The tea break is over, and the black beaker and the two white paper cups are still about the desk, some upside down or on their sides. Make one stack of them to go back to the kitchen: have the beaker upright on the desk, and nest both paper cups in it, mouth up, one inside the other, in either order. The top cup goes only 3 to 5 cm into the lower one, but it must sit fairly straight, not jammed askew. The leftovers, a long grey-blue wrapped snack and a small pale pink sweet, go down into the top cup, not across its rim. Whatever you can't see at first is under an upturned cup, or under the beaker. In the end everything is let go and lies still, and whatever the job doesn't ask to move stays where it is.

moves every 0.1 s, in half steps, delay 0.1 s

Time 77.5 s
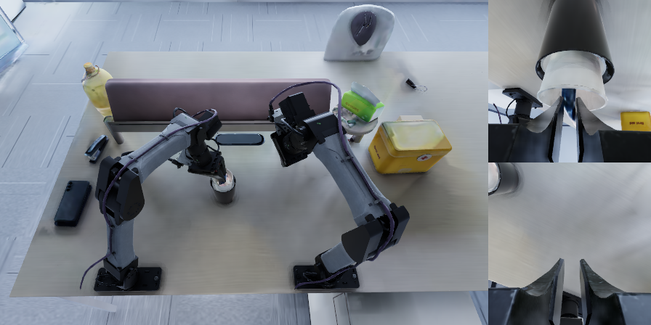C557 R531677369479589540589500546017 L482706370523597491526503597014

L502510500505500495490
L502500502507500495490
L507488505509500495490
L504488503507500495490
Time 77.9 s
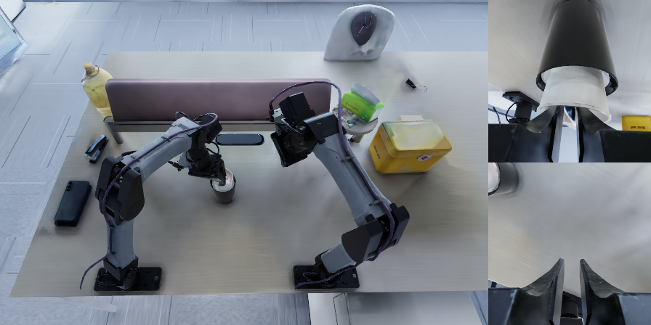C557 R531677369479589540589500546017 L481710370523597490526504597014

L502488504507500495490
L502488504507500495490
L502488504507500495490
L502486502506500497490
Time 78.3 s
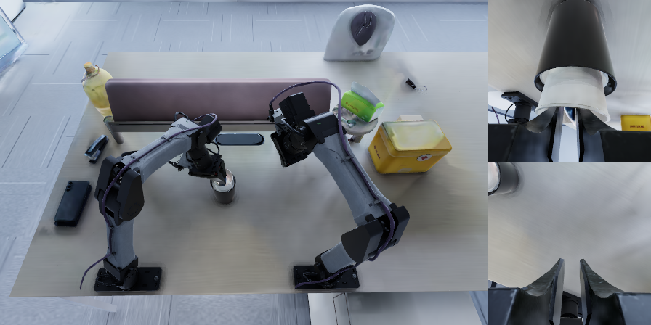C557 R531677369479589540589500546017 L481710370523597491526503597014

L502490502
L502494502
hold
hold
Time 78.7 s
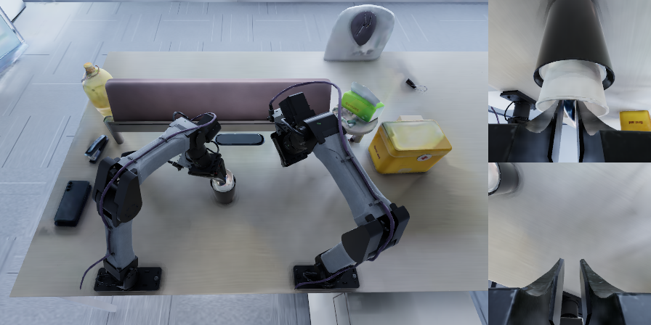C557 R531677369479589540589500546017 L482708370525597493525501597014

hold
L500500500500500500514
L500500500500500500507
L500500502500500500505
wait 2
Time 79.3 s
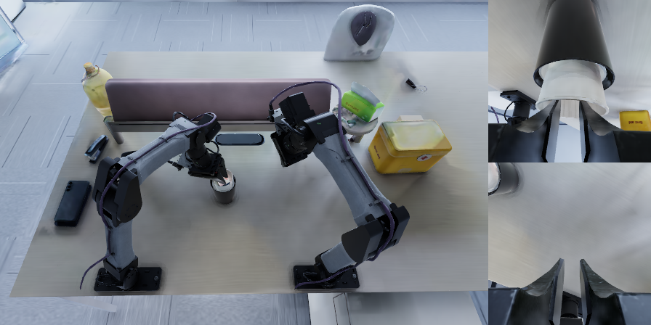C557 R531677369479589540589500546017 L482708370525597493525501597021

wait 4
L495500491496500502500
L487502479491500507500
L485480478489500507500
L483460474489500507500
L483436476489500507500
L483430474489500507500
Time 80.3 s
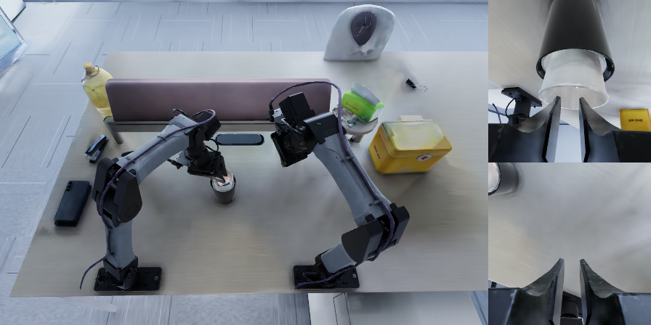C557 R531677369479589540589500546017 L482704370525597493525501597021

L490424485495500505500
L498428498498502502500
L477450477494502503540
L454480451489502507540
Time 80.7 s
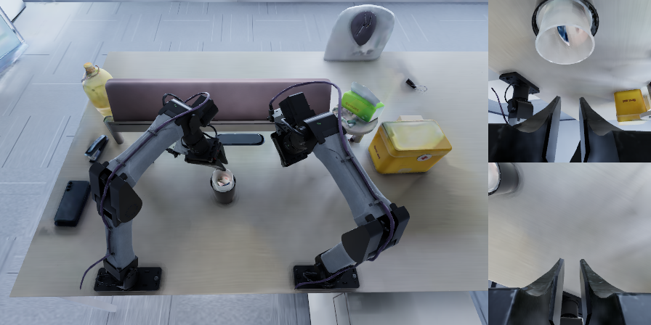C557 R531677369479589540589500546017 L483687372529596500525493596028

L427504414481502512540
L409490396485502510528
L414478404493502505521
L426480418495502505508
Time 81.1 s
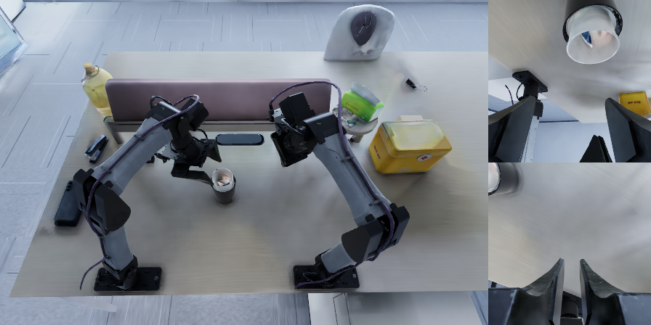C557 R531677369479589540589500546017 L472683361527596497524497597087

L451498447493504505500
L472514467489504507500
L483522480489504507500
L486522482489504507500
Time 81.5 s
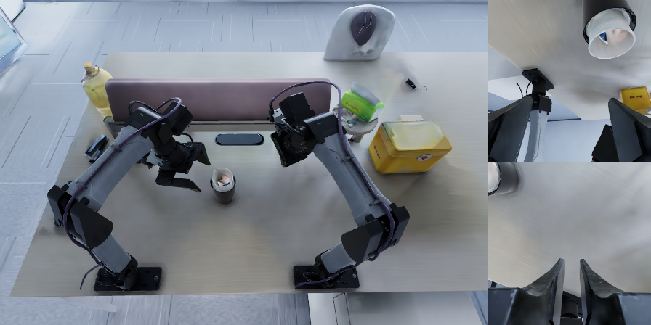C557 R531677369479589540589500546017 L468680356528596499524495597087

L486522482489504507500
L486520482489504507500
L488516485491504505500
L491510491492502503500
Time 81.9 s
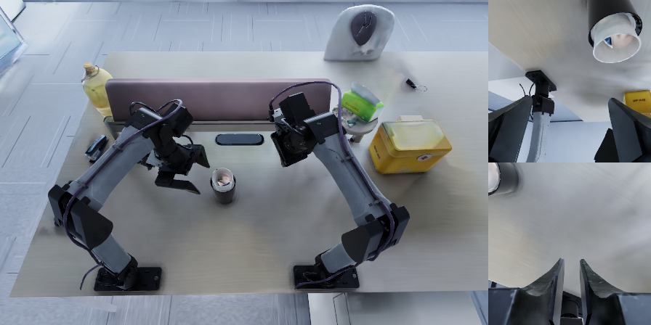C557 R531677369479589540589500546017 L467682355526596496525497597087

L495508495
L500506496
L502504498
hold
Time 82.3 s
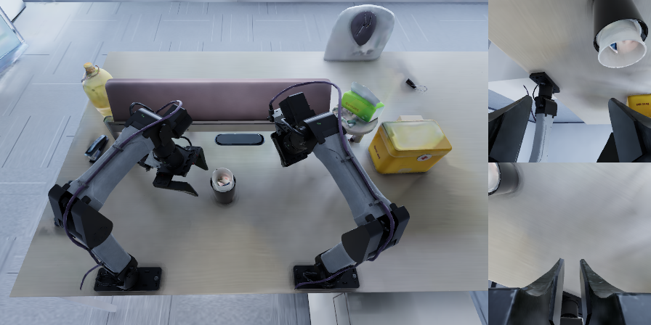C557 R531677369479589540589500546017 L466683354525597494525500597087

hold
hold
hold
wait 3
R500500500500500500540
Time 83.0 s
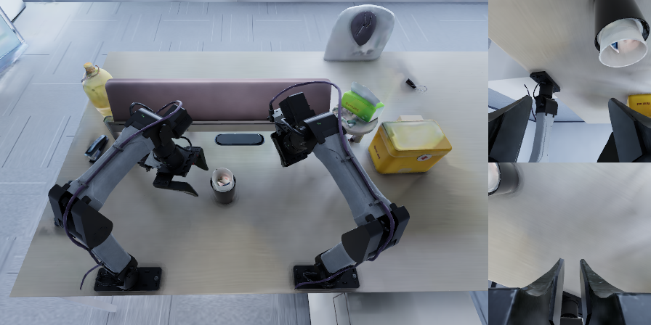C557 R531677369479589540589500546017 L466683354525597493525500597087

R500500500500500500540
R500500500500500500540
R500500500500500500531
R500500500500500500524
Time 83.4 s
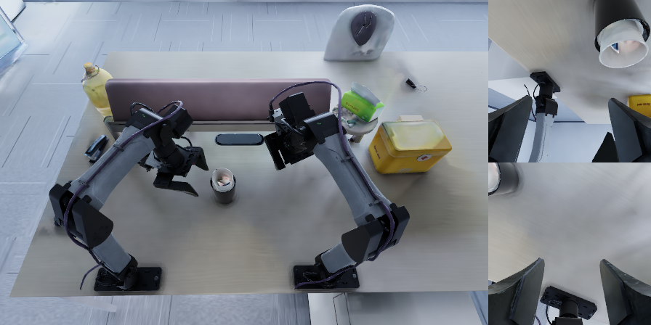C557 R531677369479589540589500546070 L466683354525597493525501597087

R500500500500500500509
hold
hold
hold
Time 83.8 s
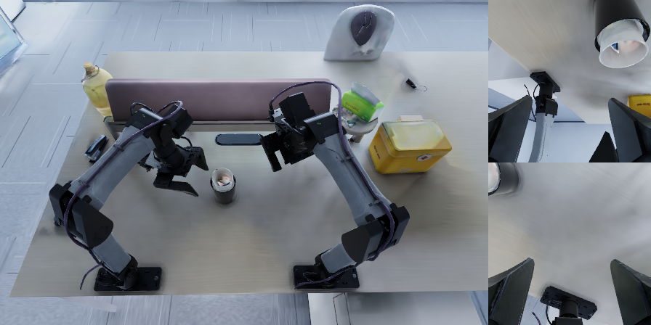C557 R531677369479589540589500546086 L466683354525597493525501597087

hold
hold
hold
hold
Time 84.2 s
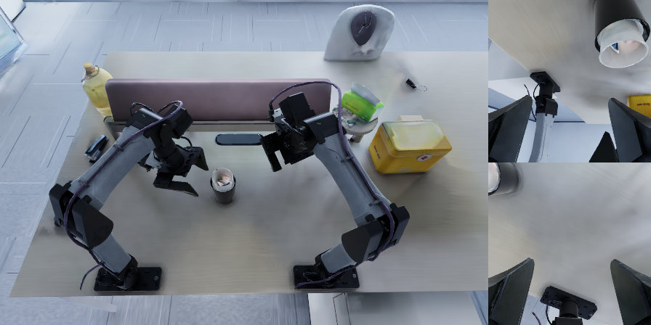C557 R531677369479589540589500546086 L466683354525597493525501597087

hold
hold
hold
hold
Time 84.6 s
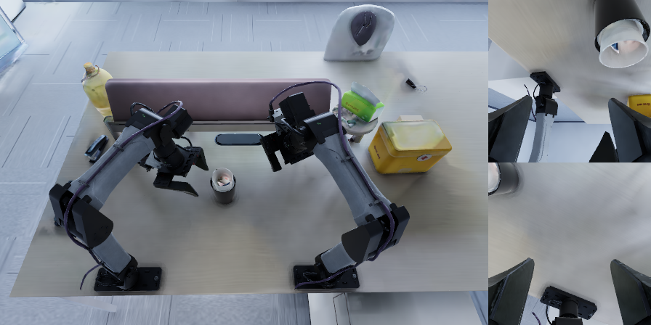C557 R531677369479589540589500546086 L466683354525597493525501597087

hold
hold
hold
hold
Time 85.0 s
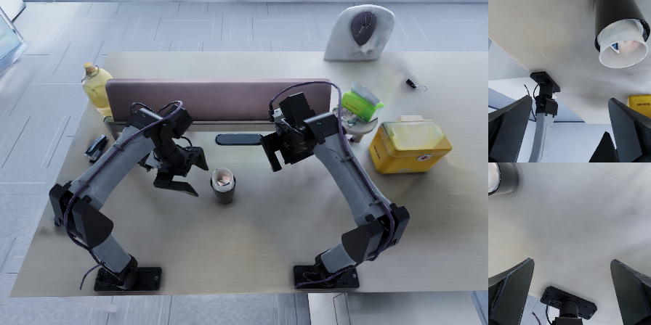C557 R531677369479589540589500546086 L466683354525597493525501597087

done
